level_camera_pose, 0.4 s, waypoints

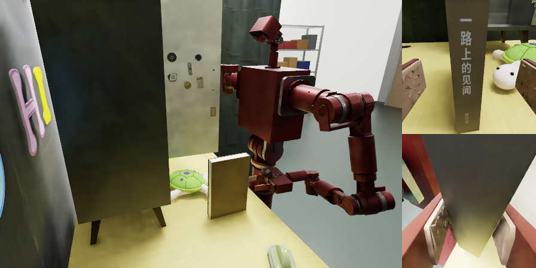R 52 144 1230, 65 45 -61, -68 0 -73, 27. L 231 557 900, -98 4 -22, -22 -1 98, 67. Camera 677, 0 34 94, 100 0 0
R513536558565545439432500427027 L558639475402504478478499598067

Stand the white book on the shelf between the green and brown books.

R513536558566545439432500426000 L544641470403504478477499597067
